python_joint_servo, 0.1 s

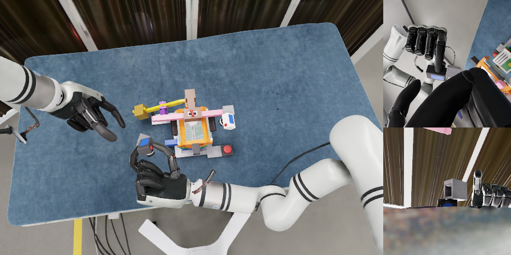R joints 60 -100 1 -100 -93 64 -169, 304 82 273, 95 13 28, -6 97 -23, 25, tips -17 97 108, -35 119 134, -30 86 77, -42 86 60, -61 81 54. L joints -73 -43 -32 -79 43 -60 -42, 344 140 279, -51 -77 -39, 64 -4 -77, 73, tips 15 81 127, 33 142 144, 31 83 84, 45 84 67, 61 81 58. Camera 147 10 760, 35 -5 -93, -14 -99 0
right.servo_j([1.052, -1.752, 0.019, -1.754, -1.629, 1.110, -2.946])
right.gripper.move(0.025)
right.move_thumb(-0.017, 0.097, 0.108)
right.move_index(-0.035, 0.119, 0.134)
right.move_middle(-0.030, 0.086, 0.077)
right.move_ring(-0.042, 0.086, 0.060)
right.move_little(-0.061, 0.081, 0.054)
left.servo_j([-1.273, -0.748, -0.560, -1.386, 0.752, -1.046, -0.729])
left.gripper.move(0.073)
left.move_thumb(0.015, 0.081, 0.127)
left.move_index(0.033, 0.142, 0.144)
left.move_middle(0.031, 0.083, 0.084)
left.move_ring(0.045, 0.084, 0.067)
left.move_little(0.061, 0.081, 0.058)

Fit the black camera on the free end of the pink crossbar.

right.servo_j([1.030, -1.845, 0.042, -1.701, -1.618, 1.139, -2.939])
right.gripper.move(0.000)
left.gripper.move(0.081)
left.move_thumb(0.015, 0.082, 0.127)
left.move_index(0.033, 0.141, 0.144)
